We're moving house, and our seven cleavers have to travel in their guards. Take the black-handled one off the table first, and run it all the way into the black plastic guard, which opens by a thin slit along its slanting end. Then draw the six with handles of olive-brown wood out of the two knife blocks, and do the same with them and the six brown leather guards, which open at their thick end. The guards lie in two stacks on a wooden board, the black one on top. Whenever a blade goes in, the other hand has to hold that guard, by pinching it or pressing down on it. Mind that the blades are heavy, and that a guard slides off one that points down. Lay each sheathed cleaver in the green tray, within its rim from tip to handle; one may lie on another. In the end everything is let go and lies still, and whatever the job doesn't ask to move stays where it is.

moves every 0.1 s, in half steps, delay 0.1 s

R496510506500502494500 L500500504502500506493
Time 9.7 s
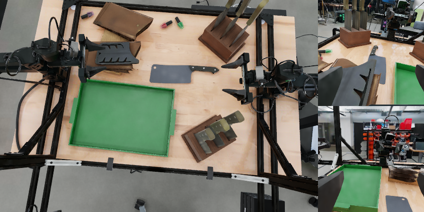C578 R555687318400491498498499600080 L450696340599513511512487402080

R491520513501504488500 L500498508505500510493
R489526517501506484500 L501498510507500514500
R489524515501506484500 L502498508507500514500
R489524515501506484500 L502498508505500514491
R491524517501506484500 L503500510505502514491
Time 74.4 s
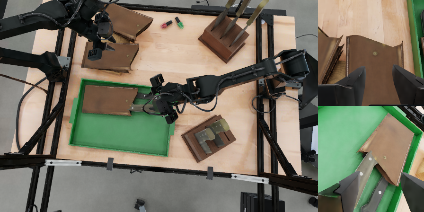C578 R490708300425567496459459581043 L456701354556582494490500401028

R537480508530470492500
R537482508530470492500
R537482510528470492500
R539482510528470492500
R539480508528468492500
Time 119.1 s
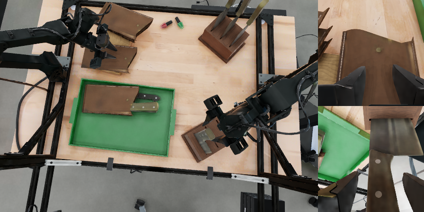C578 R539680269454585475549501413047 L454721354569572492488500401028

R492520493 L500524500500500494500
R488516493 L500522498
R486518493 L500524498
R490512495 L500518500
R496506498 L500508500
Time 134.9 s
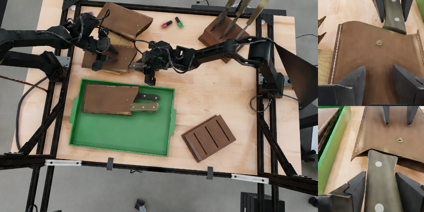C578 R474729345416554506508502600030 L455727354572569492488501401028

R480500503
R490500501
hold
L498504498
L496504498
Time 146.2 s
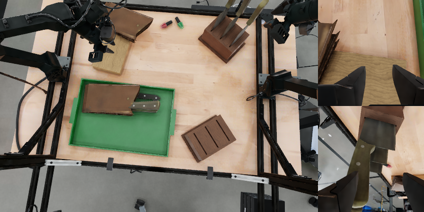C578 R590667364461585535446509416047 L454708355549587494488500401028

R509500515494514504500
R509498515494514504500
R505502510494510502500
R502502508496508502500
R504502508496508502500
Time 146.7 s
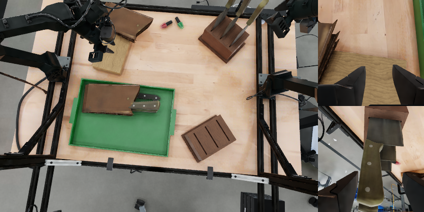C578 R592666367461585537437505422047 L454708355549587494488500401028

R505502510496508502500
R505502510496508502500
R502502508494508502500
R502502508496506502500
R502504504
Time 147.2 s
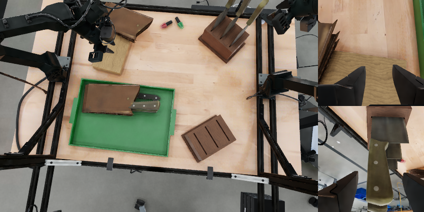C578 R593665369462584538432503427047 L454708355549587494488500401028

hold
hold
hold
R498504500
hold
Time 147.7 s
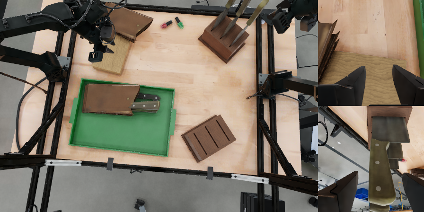C578 R594665370462584538431502427047 L454708355549587494488500401028

hold
hold
hold
L502496502500502500500
L511488511500508500500
L520478525498514502500
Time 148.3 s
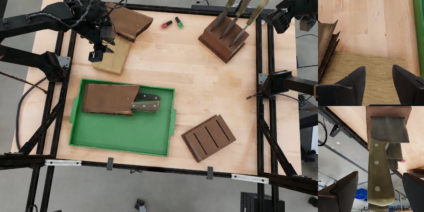C578 R593665370462585537432502427047 L454707355548587494487500401028

L528470538498520500500
L535466552498524498500
L538466566496526494500
L537468576496526492500
L533470584495524488500
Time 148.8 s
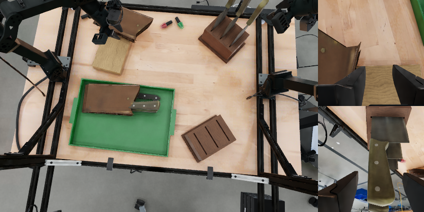C578 R593665370462585537432502427047 L463700368548586482469497405028

L529474584497522484500
L523482583497520484500
L515488573497516486500
L508492558499512488500
L504496536499506490500
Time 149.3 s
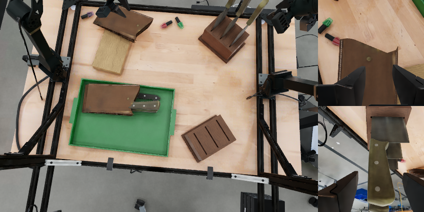C578 R593665370462585537432502427047 L468696388554579471453499412028

L501500514
hold
hold
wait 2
R496512504 L500510500498500496500
R494522506 L500520500496500492500
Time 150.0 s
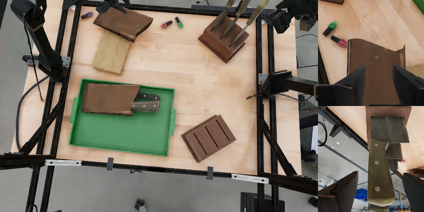C578 R593666370462585537432502427047 L469696390556577469452500412028

R492528506 L502526500493502488500
R492528506500502498500 L502526500493502488500
R491526509 L500526500493500488500
R491528509 L500528500493500488500
R491528509 L500528500493500488500
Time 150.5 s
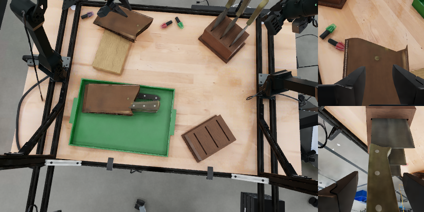C578 R591673372463585537431502428047 L469702390563570465452500412028

R491528509 L502528500493500488500
R493526508 L502530500493500488500
R491526509 L502530500493502486500
R491524509 L500526500493502488500
R491520509 L500526500495500490500
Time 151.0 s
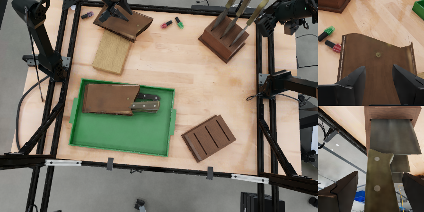C578 R589679374463585537431502427047 L469709390570560461451500413028

R489520511 L502528498496500492500
R489520511 L502528500496500494500
R487516511 L500526502
R487512513 L500526500
R493508508 L498516500
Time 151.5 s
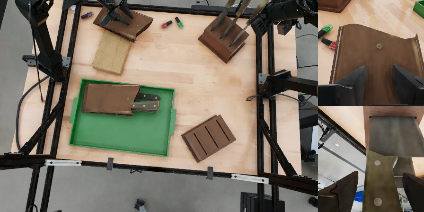C578 R586683377463585538431502427047 L469716390573555459452499413028

R498504502 L500504500
R500500500500502500460
R500500500498502500460
R500500500498500500465
R498500500500500500469
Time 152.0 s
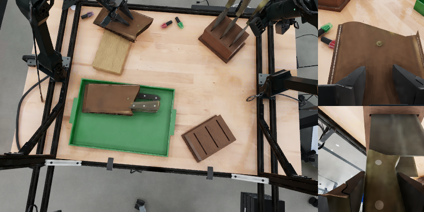C578 R585684378463585538430502428033 L469717390573555459452500413028

R500500498500500500469
R500502500500500500468
R500488500
R500478498
R500468500
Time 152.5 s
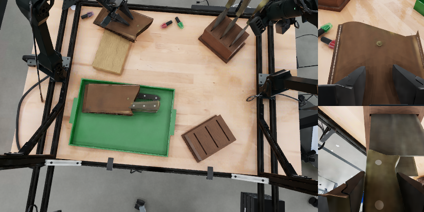C578 R585683378464585537430502428033 L469717390573555459451500413028

R500472500
R500470500
R500470500
R500468500
R500468500
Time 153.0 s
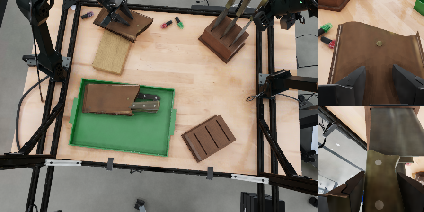C578 R585676377464585537430502428033 L469717390573555459451500413028

R498468500
R500468500
R500474500
R498474498
R498472498
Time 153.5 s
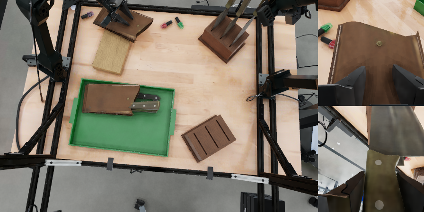C578 R585669378464585537430502428033 L469717390573555459451500413028

R498468498502498500490
R498468498
R500468498500498500490
R498468498500496500490
R498480498
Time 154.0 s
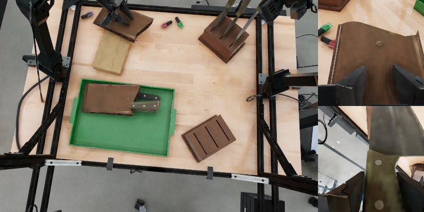C578 R585661377464586537431502427033 L469717390573555459451500413028

R491486491502492504490
R487488483504484506490
R483486477504480506490
R487488481504484504490
R487492479504484504490
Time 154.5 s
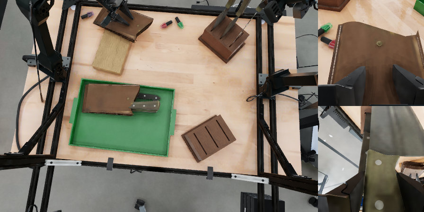C578 R582658374458584534439502420033 L469717390573555459451500413028

R485494477504482506490
R480494475504478506490
R483494477506480506490
R484494475506480506490
R486494475506480506490
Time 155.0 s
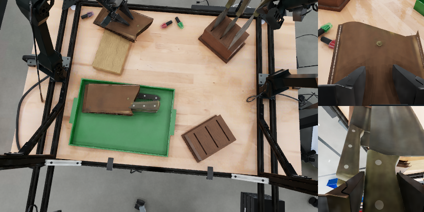C578 R579657368449581530452502412033 L469717390573555459451500413028

R484492473506480506490
R486494475504482506490
R486494475504482506490
R486492473506480506490
R486492471506478506490
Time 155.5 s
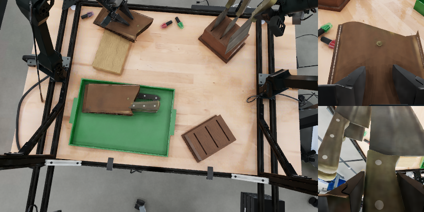C578 R575656362441577524467504406033 L469717390573555459451500413028

R488494475506482506490
R488494475506482508490
R488494473506480508490
R488492471506478508490
R490492475506482506490
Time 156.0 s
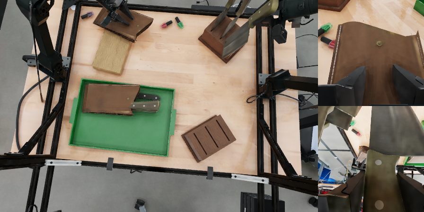C578 R572654356434573517483508402033 L469717390573555459451500413028

R492494474506484506490
R493494476506484508490
R493494476504484508490
R493492478504484506490
R495494480504486506490
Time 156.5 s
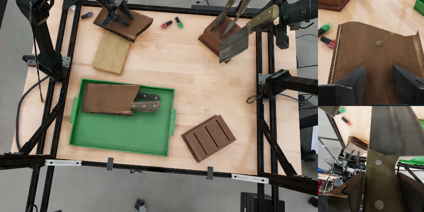C578 R571653350428569511497512401033 L469717390573555459451500413028

R497496486504492504490
R497496488504494504490
R497496488504492504490
R497496486502490504490
R495496486502490504490
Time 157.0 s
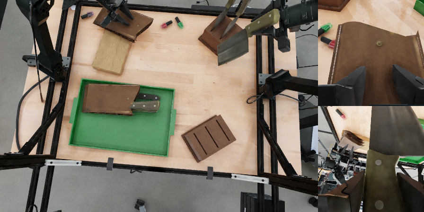C578 R570653347426567507504515401033 L469717390573555459451500413028

R497496486504492504490
R497496488504494504490
R497496490504494504490
R497496490502492504490
R497494488502492504490
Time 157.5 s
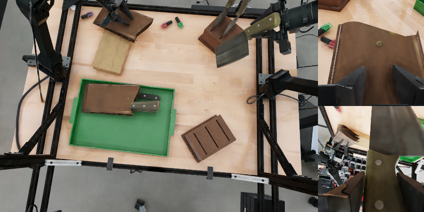C578 R569652344424565504509517402033 L469717390573555459451500413028

R497496488502494504490
R497496490502494504490
R499496490502494504490
R499496490502494504490
R497498488504494502490
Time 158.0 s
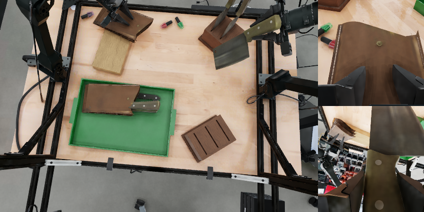C578 R569652342422563501514519403033 L469717390573555459451500413028

R497496490504494504490
R500496494
hold
hold
hold
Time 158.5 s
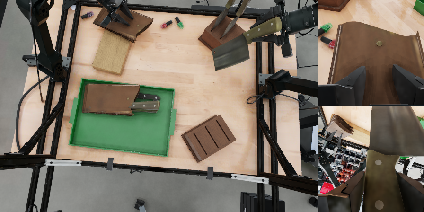C578 R568651341421562500517521404033 L469717390573555459451500413028

R498500500
R496504504506496498490
R491512509514490497490
R487518515520486495490
R483524521526482494490
R479532523532478492490
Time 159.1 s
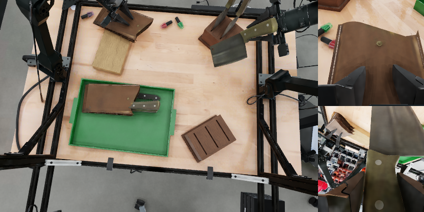C578 R567654343423563500525530408033 L469717390573555459451500413028

R476538526538474492490
R470540528542472491490
R468544528546468491490
R464546526549464489490
R461550524553462489490
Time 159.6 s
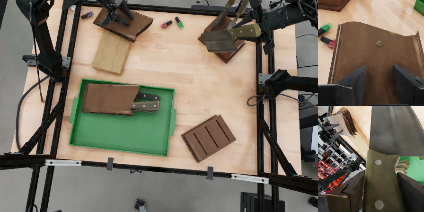C578 R560664349427569504548555432033 L469717390573555459451500413028

R459554523555460489490
R457556521555460489490
R457556517555458487490
R457554511557456486490
R456556507559456486490
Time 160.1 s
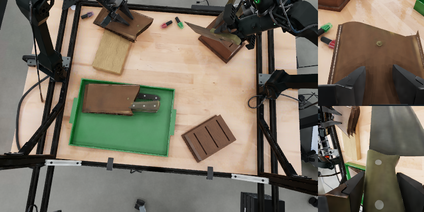C578 R549678354432573511571569484033 L469717390573555459451500413028

R458556505557458486490
R460552500557458486490
R464550496555458487490
R467546492553460487490
R469542490551462489490
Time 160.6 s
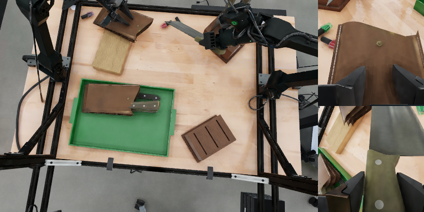C578 R539692353435573521573553543033 L469717390573555459451500413028

R473540490549464489490
R477536489545468489490
R481532487541470489490
R485530487537474490490
R487524487534478492490
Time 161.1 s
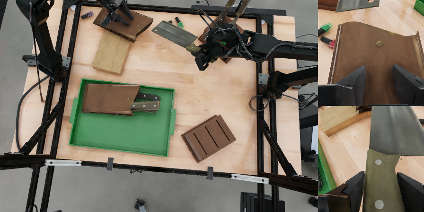C578 R534701350434570529558522578033 L469717390573555459451500413028

R491518491528482492490
R494514492522486495490
R496510494518488497490
R498506496510494499490
hold
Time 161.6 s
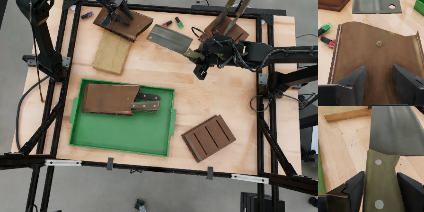C578 R532706348433567533547503588033 L469717390573555459451500413028

hold
R498496502
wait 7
R496500504500500498490 L500502500
R490504505
R486502507
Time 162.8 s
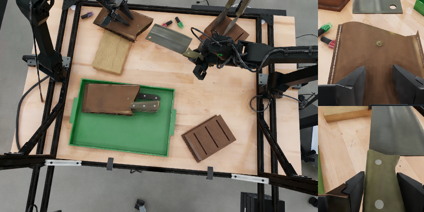C578 R531706348434567534547502588033 L469717390573555459451500413028

R484504507500500498490 L500502500
R479504511
R477504513
R479506513
R479502511
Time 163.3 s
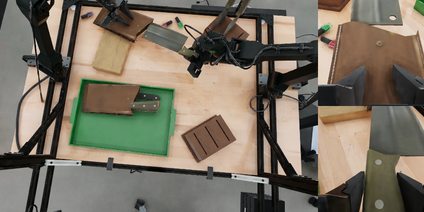C578 R527707351435568534547502588033 L469717390573555459451500413028

R477504511
R473504512
R473504514
R473506514
R475506514
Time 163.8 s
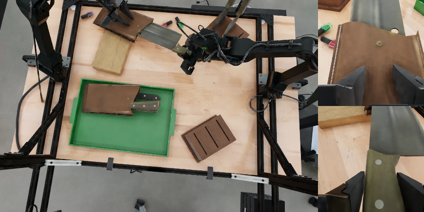C578 R520708354435568534547502588033 L470717390573555459451500413028

R475506514
R479504511
R479504509
R477504513
R475504514
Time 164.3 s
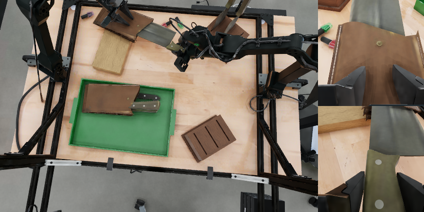C578 R515710357435568534547502588033 L470717390573555459451500413028

R473504514
R475506514
R473504514
R473504514
R473504514
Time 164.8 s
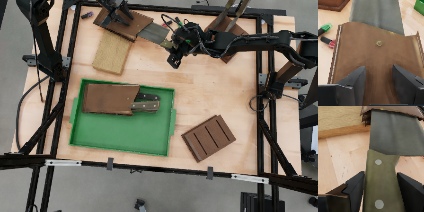C578 R508711361435568534547502588033 L470717390573555459451500413028

R485502509
R485502509
R479504511
R473504514
R473504514
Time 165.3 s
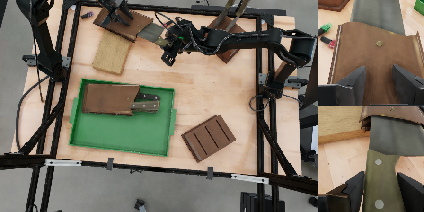C578 R503712364435568534547502588033 L470717390573555459451500413028

R475504514
R475506514
R475506514
R475506516
R482504507
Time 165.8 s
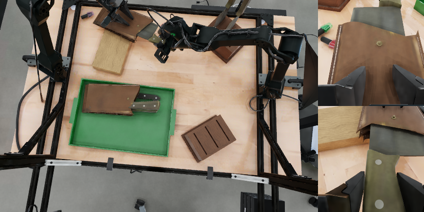C578 R496714367435568534547502588033 L470717390573555459451500413028

R482504507
R479502511
R475504514
R475504514
R475504514
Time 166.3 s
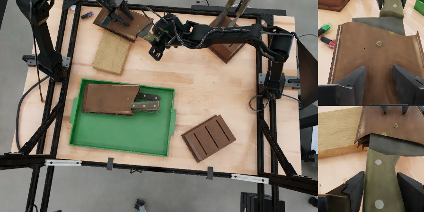C578 R491715370435568534547502588033 L470717390573555459451500413028

R473504514
R475504514
R477504511
R479504509
R479504509
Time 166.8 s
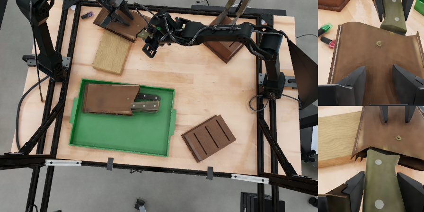C578 R485717374435568534547502588033 L470717390573555459451500413028

R483502509
R485502509
R490502505
R496500500
hold
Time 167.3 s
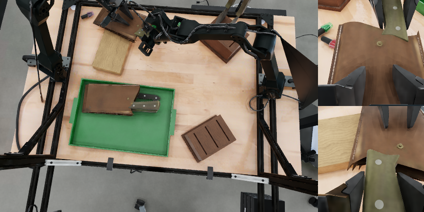C578 R482718376436569534547501588033 L469717390573555460452500412028

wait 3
L500488500
L500478498502500502500
L500470500
L500474500
R498482500505500512490 L496460504509500511500
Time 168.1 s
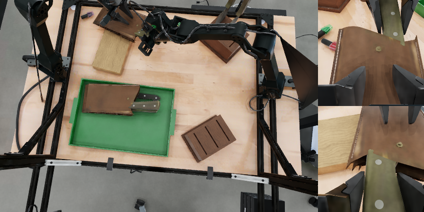C578 R481718376435568534547501588033 L469714390572557460451500413028

R496464502511498521490 L492444504516500525500
R500440500513500523490 L488432505520500533500
R502420498513500523490 L488434503518498535500
R504448498507500514490 L492454504513498521500
R502482500 L496476502507500510500
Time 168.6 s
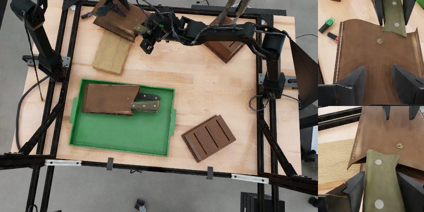C578 R481706376425554538546502589033 L467701391557576468451500413028

L498488502504500504500
L500488502504500504500
L498488502502500504500
L498486502502500504500
L500486502504500504500
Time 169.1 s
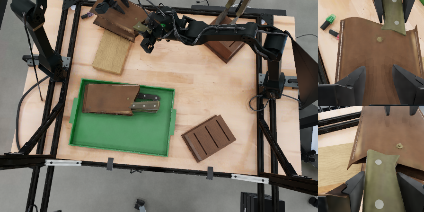C578 R481705376425554538546502589033 L467698392553580470451500413028

L500486502504498506500
L498486500504500506500
L500490500
L500494500
hold
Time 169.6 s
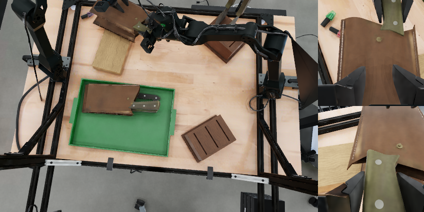C578 R481705376425554538546502589033 L466696392549583473451500413028

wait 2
L502496500
hold
R493500486
R475502449500494500490
R454506401500488500490
R439508350500480500490
R436510310502478500490
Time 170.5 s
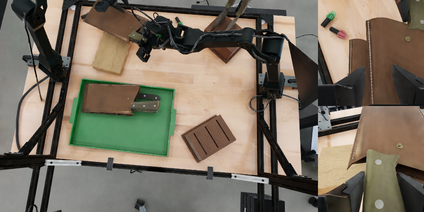C578 R475706362423553534541502591033 L466696392549583473451500413028

R444510279502474502490
R459510256500472502490
R478510251500472502490
R499508260500474502490
R516510279500476502490
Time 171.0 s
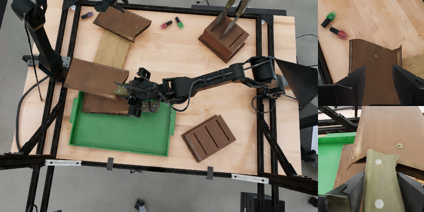C578 R465708304416552515518501598033 L466696392549583473451500413028

R528510314500480502490
R529508360500486502490
R521504419500492502490
R508502469
hold
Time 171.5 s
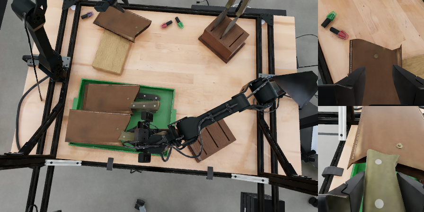C578 R471710267414551503503501600033 L466696392549583473451500413028

R498500504
hold
hold
hold
R498502504
